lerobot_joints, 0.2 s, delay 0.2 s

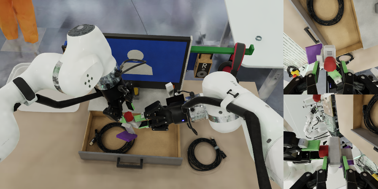R joints -27 1 43 -128 82 105 -24, 454 -32 239, -13 96 -26, -14 -28 -95, 29. L joints -60 5 27 -97 -20 104 -88, 468 10 266, -12 -28 -95, 89 -45 2, 46. Camera 24 -54 1009, 58 2 -82, 3 -100 0
{"right_j1.pos": -26.6, "right_j2.pos": 0.8, "right_j3.pos": 42.7, "right_j4.pos": -127.7, "right_j5.pos": 82.1, "right_j6.pos": 105.4, "right_j7.pos": -24.0, "right_grip.pos": 34, "left_j1.pos": -59.5, "left_j2.pos": 5.5, "left_j3.pos": 27.3, "left_j4.pos": -96.7, "left_j5.pos": -20.3, "left_j6.pos": 104.4, "left_j7.pos": -88.3, "left_grip.pos": 55}

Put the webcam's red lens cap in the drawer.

{"right_j1.pos": -26.6, "right_j2.pos": 0.8, "right_j3.pos": 42.7, "right_j4.pos": -127.7, "right_j5.pos": 82.1, "right_j6.pos": 105.4, "right_j7.pos": -24.0, "right_grip.pos": 0, "left_j1.pos": -59.7, "left_j2.pos": 5.6, "left_j3.pos": 27.1, "left_j4.pos": -98.0, "left_j5.pos": -20.7, "left_j6.pos": 105.9, "left_j7.pos": -87.9, "left_grip.pos": 55}
